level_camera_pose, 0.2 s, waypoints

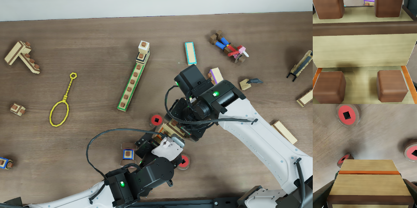R 60 732 202, -36 93 -5, 78 27 -56, 63. L 28 774 178, 37 51 77, 77 29 -57, 84. Camera 896, 0 94 35, 100 0 0
R515683300464593495578527444063 L507694294537551577577529443084

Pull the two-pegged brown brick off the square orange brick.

R515682300463593495578528444023 L508691296538549579578529444085
